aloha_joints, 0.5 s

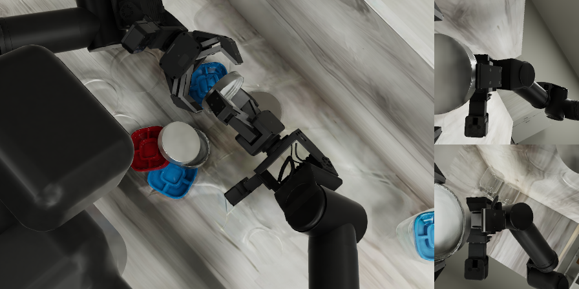R joints -26 -45 58 -95 92 -28 -41, 326 6 207, -1 100 -1, -50 0 86, 85. L joints -6 24 -32 -75 8 -50 -54, 328 0 207, 3 -100 4, -87 -4 -49, 107. Camera 145 -180 1201, 11 12 -99, 74 -68 0
[-0.104, 0.418, -0.560, -1.305, 0.142, -0.873, -0.940, 1.00, -0.446, -0.777, 1.020, -1.662, 1.609, -0.481, -0.712, 0.80]

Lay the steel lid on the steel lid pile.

[-0.104, 0.415, -0.562, -1.314, 0.134, -0.865, -0.936, 0.70, -0.446, -0.777, 1.019, -1.661, 1.608, -0.482, -0.712, 0.73]
